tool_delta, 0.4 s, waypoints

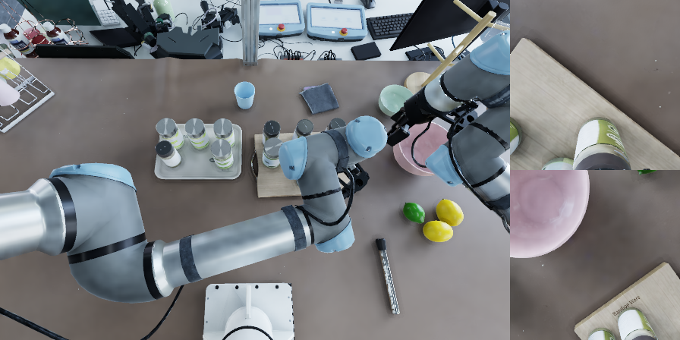R 390 603 341, -11 99 7, -56 0 -83, 88. L 184 697 244, -10 99 10, -74 0 -67, 70. Camera 814, 1 94 34, 100 -1 0

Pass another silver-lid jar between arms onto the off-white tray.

R500500500500500500499 L431566434497508465518
